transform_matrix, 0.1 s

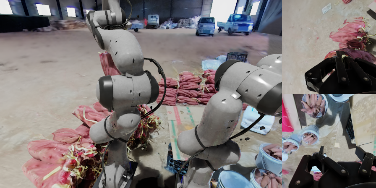R 375 -631 347, 34 -8 -94, 20 98 -1, 89. L 384 385 740, 58 30 -76, -29 -80 -53, 9. Camera -520 -73 883, 86 25 -45, 28 -96 0
right matrix: -0.919 0.203 0.338 0.375 0.189 0.979 -0.075 -0.631 -0.346 -0.005 -0.938 0.347; gripper: 0.089
left matrix: 0.764 -0.290 0.576 0.384 -0.527 -0.796 0.298 0.385 0.372 -0.531 -0.761 0.740; gripper: 0.009

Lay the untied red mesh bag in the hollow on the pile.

right matrix: -0.919 0.203 0.338 0.375 0.188 0.979 -0.075 -0.631 -0.346 -0.005 -0.938 0.348
left matrix: 0.859 -0.134 0.494 0.343 -0.372 -0.826 0.423 0.442 0.352 -0.547 -0.760 0.736; gripper: 0.000
